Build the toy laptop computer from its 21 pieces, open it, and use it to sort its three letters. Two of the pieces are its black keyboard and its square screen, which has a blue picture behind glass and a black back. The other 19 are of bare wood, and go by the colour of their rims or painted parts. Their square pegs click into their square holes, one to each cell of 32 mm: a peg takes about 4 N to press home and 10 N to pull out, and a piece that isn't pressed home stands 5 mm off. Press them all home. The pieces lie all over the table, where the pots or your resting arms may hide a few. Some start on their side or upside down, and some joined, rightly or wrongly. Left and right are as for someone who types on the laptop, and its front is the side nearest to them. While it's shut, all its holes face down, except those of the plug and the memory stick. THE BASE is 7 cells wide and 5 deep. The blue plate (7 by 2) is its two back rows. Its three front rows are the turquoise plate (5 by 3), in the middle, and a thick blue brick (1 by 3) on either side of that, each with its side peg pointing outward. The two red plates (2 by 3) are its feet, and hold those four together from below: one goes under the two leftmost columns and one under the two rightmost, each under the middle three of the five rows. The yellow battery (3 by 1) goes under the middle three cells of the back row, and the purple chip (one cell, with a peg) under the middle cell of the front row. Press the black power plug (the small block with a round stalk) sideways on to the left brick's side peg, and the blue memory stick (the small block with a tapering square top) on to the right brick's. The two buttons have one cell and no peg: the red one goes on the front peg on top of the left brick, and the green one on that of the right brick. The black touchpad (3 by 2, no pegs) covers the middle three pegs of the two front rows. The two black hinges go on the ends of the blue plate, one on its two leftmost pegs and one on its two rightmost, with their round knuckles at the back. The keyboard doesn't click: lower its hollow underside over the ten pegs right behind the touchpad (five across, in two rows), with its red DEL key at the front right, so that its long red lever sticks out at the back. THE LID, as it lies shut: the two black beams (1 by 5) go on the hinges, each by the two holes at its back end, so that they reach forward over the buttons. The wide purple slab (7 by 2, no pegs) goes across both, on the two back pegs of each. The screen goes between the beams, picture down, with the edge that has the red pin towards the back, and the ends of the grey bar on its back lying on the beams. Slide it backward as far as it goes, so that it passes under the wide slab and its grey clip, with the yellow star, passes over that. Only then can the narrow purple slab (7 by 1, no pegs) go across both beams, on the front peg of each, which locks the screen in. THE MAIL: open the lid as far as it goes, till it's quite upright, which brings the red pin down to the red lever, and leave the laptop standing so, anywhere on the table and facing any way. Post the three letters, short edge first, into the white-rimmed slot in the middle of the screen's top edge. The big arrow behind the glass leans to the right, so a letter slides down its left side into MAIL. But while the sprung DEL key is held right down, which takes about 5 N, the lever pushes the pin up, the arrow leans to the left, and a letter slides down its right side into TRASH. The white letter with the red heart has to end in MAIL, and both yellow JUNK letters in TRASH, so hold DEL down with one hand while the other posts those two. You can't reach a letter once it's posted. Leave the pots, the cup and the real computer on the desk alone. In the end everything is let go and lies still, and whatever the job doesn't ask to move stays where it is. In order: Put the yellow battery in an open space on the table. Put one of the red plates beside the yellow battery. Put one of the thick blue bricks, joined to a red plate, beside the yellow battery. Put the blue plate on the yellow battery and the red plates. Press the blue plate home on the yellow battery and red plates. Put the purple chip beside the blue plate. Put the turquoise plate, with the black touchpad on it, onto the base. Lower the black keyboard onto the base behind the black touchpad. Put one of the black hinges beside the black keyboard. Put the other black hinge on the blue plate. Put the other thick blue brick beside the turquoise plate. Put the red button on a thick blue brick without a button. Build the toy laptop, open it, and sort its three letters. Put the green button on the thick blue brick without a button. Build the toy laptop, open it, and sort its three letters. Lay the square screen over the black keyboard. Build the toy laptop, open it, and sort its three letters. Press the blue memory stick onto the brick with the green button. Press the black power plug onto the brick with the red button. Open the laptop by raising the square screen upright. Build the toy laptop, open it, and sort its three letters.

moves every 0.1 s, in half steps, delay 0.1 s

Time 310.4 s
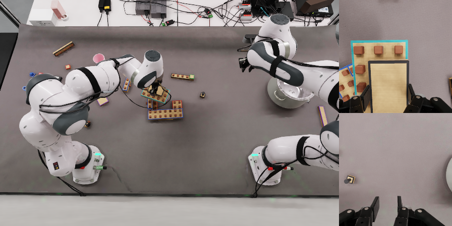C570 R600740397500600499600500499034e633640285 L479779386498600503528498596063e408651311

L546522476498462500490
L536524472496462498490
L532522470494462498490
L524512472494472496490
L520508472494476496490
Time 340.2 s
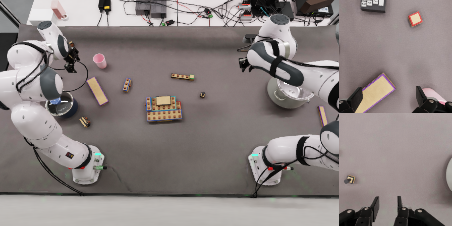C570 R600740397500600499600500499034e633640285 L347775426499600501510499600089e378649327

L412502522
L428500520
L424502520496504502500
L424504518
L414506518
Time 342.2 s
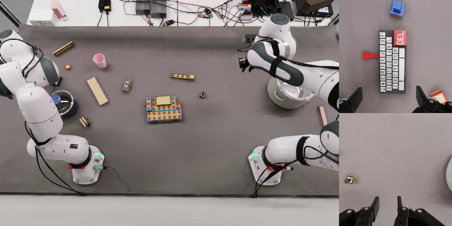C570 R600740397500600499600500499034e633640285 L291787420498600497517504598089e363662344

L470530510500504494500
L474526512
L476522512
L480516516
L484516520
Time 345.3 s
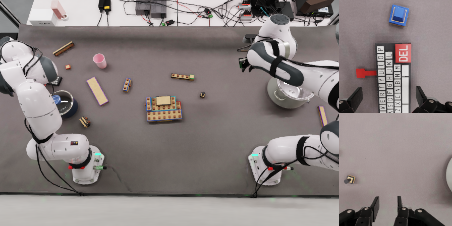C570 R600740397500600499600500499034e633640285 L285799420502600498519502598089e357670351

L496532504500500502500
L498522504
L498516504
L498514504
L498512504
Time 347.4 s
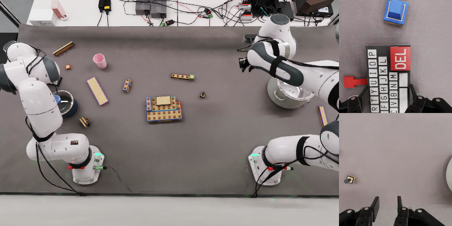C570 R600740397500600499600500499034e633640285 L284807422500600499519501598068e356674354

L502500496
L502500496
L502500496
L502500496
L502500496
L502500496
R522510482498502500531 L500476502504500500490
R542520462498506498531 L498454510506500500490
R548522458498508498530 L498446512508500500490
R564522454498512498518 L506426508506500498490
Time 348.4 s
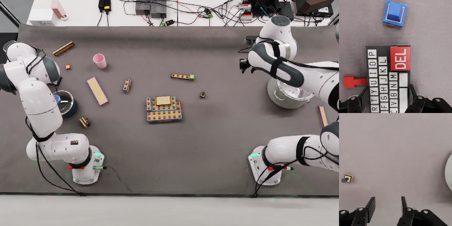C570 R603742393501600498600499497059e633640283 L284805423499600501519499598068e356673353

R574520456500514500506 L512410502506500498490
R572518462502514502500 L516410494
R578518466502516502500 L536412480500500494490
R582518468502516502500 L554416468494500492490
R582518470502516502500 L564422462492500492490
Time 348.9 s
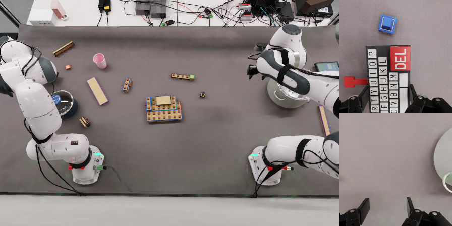C570 R617746386501600497599498486065e634641275 L284793426500600506519494598068e358667348

R586520472502518502500 L582428462492498494490
R588520472502518504500 L594434464490498496490
R586518472502516504500 L600442466490496496490
R584518472502516502500 L606446470492496496490
R582518472502514502500 L606450472492496496490
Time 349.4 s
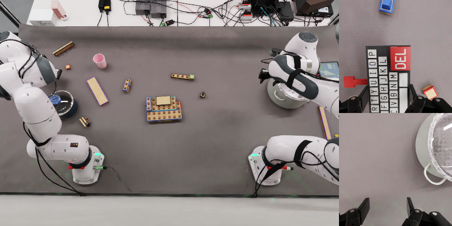C570 R633750381500600496596499473065e634642270 L299785424503600504519496598068e363660342

R582518474502514502500 L606452474492496498490
R560512480502508502500 L580460474494496498490
R562512482502510502500 L580460474494496498490
R566512480502510502500 L582462474494494500490
R578516478502512502500 L590460476494494500490
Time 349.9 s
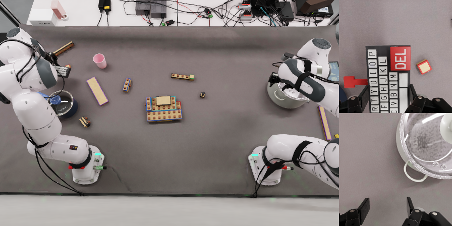C570 R646754376500600496593499463065e634643267 L314781424504600502518497598068e368654336

R564512482502510502500 L574464478496496500490
R566512482502510502500 L578464478
R570512480502510502500 L580464476496494500490
R580516478502512502500 L588464476496494502490
R564512482502510502500 L572468478498494502490
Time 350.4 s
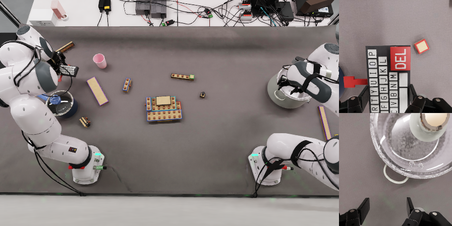C570 R659757372499600496589499455065e634643267 L329779423504600501517499599068e371651331

R568514482502510502500 L576468478
R572516480502510502500 L578468476
R584520478500512502500 L588468476
R568518484500510502500 L570470480500496502490
R572520484500510502500 L574472478
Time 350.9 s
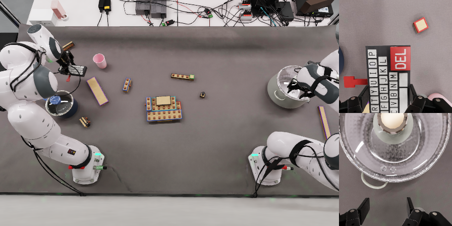C570 R672759368499600498584500446065e634643267 L344776422504600500516500599068e374648325

R578524486498510500500 L576472478500494502490
R590528482498512500500 L586472476500494502490
R574526486496510502500 L570474478500494502490
R578526486496510502500 L572474478
R584524486496512500500 L572474474502494504490
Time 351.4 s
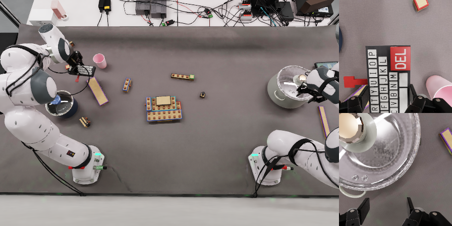C570 R684762363499600498579500439065e634642269 L358775420504600499514500599068e375646321

R598524486496512500500 L582474472502494504490
R586520490496510500500 L570476474
R590522488496510500500 L572476474
R594522486496512500500 L570476472500496504490
R604524482496512500500 L576476470500494504490
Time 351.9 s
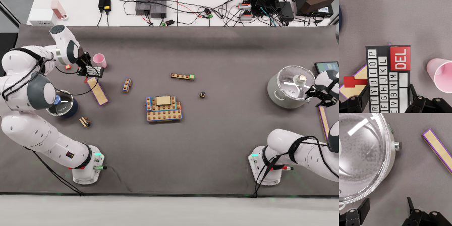C570 R697765359499600499573500432065e637641274 L372774418503600499513500599068e376644317

R592522486496510500500 L566478474500494504490
R596524484494510500500 L568478472500494504490
R598526482494510498500 L568478468502496504490
R606528480494512498500 L574478466502494504490
R594524482494510498500 L562478468
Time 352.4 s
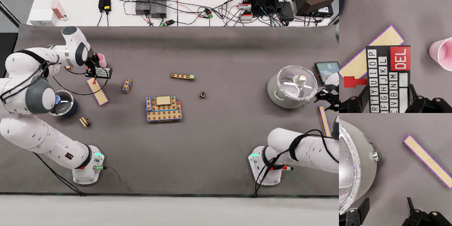C570 R712768355499600499566499425065e642641281 L387774414502600499511501599068e378644314

R596526480494510498500 L564478468502494502490
R600526478494510498500 L566480466502494504490
R606528476496512498500 L572480464502494504490
R594526480496510500500 L562482468502496504490
R594526480496512500500 L564482468502496504490
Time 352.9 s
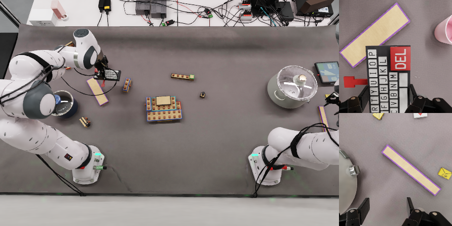C570 R727771349501600497560497420065e647641288 L401773410502600498509502600068e379643312

R596528482496512500500 L564482466502496504490
R604528482498514500500 L570482464502494504490
R590526486498512502500 L558482466504494504490
R594528484498512502500 L560482464504494504490
R598530484498512500500 L560482462504494504490
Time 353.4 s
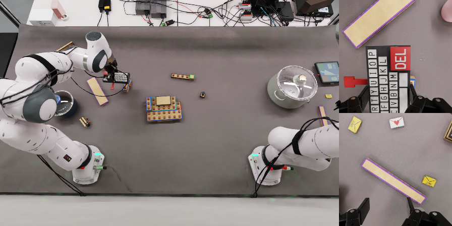C570 R741774345502600496553496415065e654643296 L415774405502600498508502600068e381643311

R606530482498514500500 L568484460504494504490
R594528484498512500500 L556484466504496504490
R598528484498512500500 L558484464504496504490
R600528484498512498500 L560486462504494504490
R608528482498514498500 L566488458504494504490
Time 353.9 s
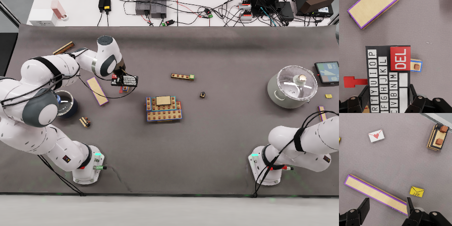C570 R755777340503600496545495411065e661646304 L428774399501600498506502600068e383643310

R592526486498510498500 L554488466504494504490
R596528486500510498500 L556490464504494504490
R600528486500510500500 L558492464504494504490
R608528484500512500500 L568494460504494506490
R592526488500510500500 L554496468504494506490
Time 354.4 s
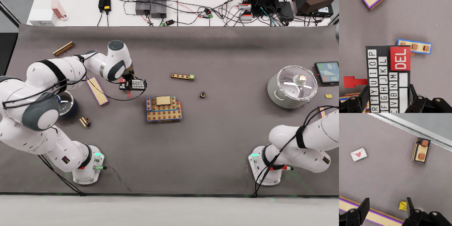C570 R770779336505600497537495407065e669651310 L441774392502600498504502600068e386643308

R584530488500510502500 L558500466504494506490
R578534488500510504500 L560504468502494506490
R580536486500512506500 L568508466502494506490
R566532490500510506500 L556508476504494506490
R554536490502510508500 L562510474504494506490
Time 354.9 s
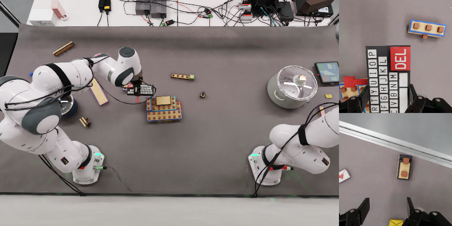C570 R783783331505600496528495404065e677657315 L453775383501600498503502600068e389643307

R540540490504510510500 L566512474504494506490
R534544488504510512500 L574514470502494506490
R528538492504508510500 L562510478504496506490
R522534498504506508500 L564516476502494506490
R516530504504504508500 L564522472502494506490
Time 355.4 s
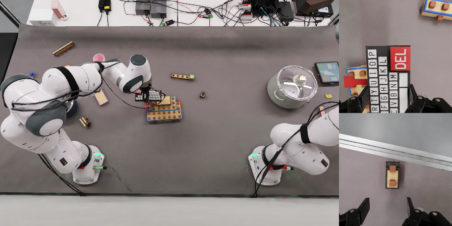C570 R788788326502600497520497402065e683661316 L465777375501600498501502600068e393644308

R510528506506504508500 L570528466502494506490
R510524508506502506500 L558524474502494506490
R510520510504500504500 L554530472502494506490
R512516514 L546532476502494506490
R512514516 L542530478504492506490
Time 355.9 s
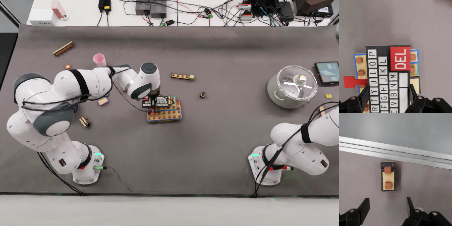C570 R788790325501600498517498402065e685663316 L474783367499600497499503600068e399646309

R514514518e518516504 L540528480504492506490
R514514516 L534522486504494506490
R512514514 L532512494504496504490
R512512508 L530504500506496502490
R512512508 L528498504506494500490
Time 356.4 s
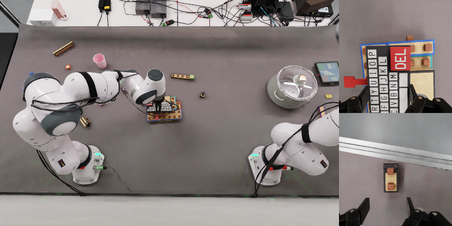C570 R788790326501600500518500402065e685663316 L480787361499600497497503600068e403648310

R510512508 L526496504506494500490
R510512508 L526496502506494500490
R510512508 L526496502506496500490
R510512508 L524496502506496500490
R510512508 L518498504504496502490
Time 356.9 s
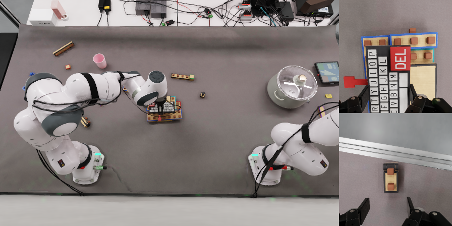C570 R789790326501600500518500402065e686663316 L483787360501600498496502600068e404648310

R508512506 L514498506504496502490
R506512504 L510498508504496504490
R504508502 L510498508504496504490
L510498508
L510498508
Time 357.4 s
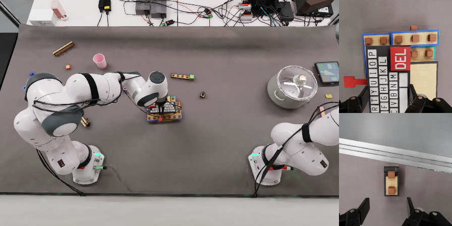C570 R790792327500600499518499402065e687665317 L484787360502600498496502600068e404649310

L508498510
L508498508
L502500506
L498500504
L496500504
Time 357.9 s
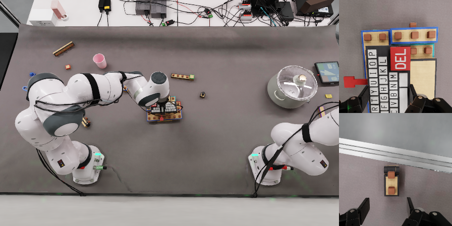C570 R790791327499600499519499402065e687665317 L486787361501600500495500600068e405649310

L496498504
L496498504
L496498504
L496498504
L496498504
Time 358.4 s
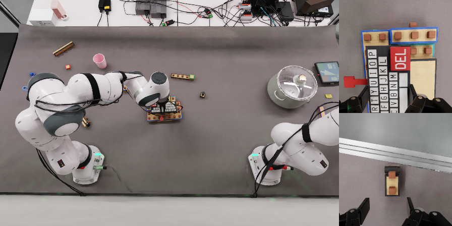C570 R790791327499600499519500402065e687665317 L486787361501600500494500600068e405649310

L496498502
L496498502
hold
hold
L500508498
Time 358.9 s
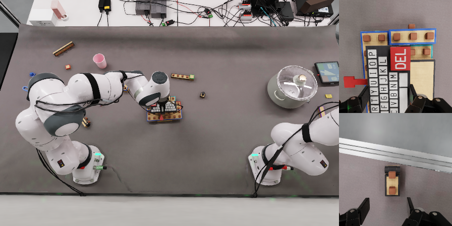C570 R790791327499600499519500402065e687665317 L485787361500600500494500600068e405649310

L500516496
L500522496
L502524496
L504524498
L506522500
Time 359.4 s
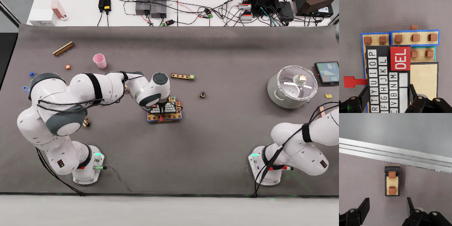C570 R790791327499600499519500402065e687665317 L484790360498600499494501600068e406650311

L510514502
L512508504
L512504506
L512502506
L510502504
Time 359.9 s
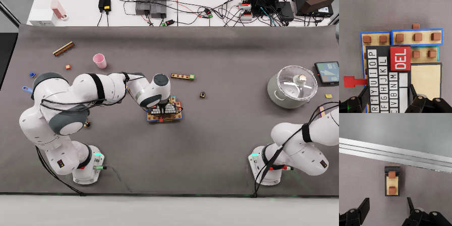C570 R790791327499600499519500402065e687665317 L485791360498600499494501600068e408651312

L508502504
L506502504
L506502504
L504502502e504500492
hold
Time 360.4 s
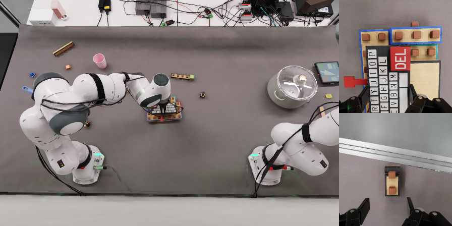C570 R790791327499600499519500402065e687665317 L486791361499600500494500600068e408651312

hold
L502502494
L500502494
L500502494
L500502494
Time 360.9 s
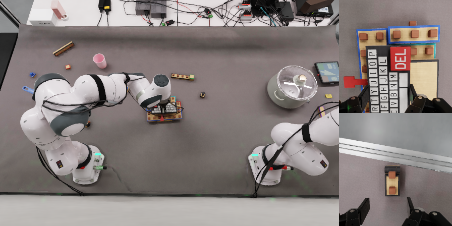C570 R790791327499600499519500402065e687665317 L486792361499600501494499600068e409651311

L500500494
L496506490
L494512488496498498490
L492516486
L492516486
L492516488
L494514490
L498510492498498498490
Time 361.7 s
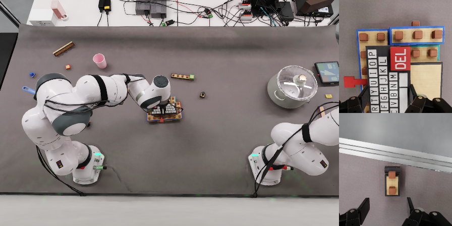C570 R790791327499600499519500402065e687665317 L485794361499600501494499600068e410652311

L500504494
L500502494e504498488
L500500494e502498488
L500500494
L500500492
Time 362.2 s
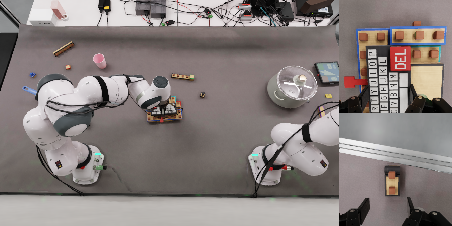C570 R790791327499600499519500402065e687665317 L485795361499600501492499600068e411652311

L500500494
L498500496
L498500496
L498500496
L498500496
L498500496
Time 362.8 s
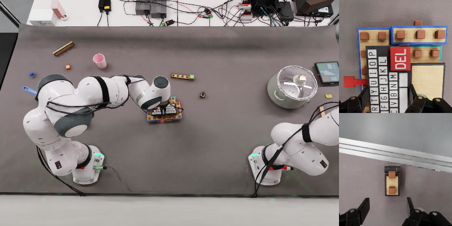C570 R790791327499600499519500402065e687665317 L486795360499600500492500600068e411652310

L498500496
L498500498
hold
hold
hold
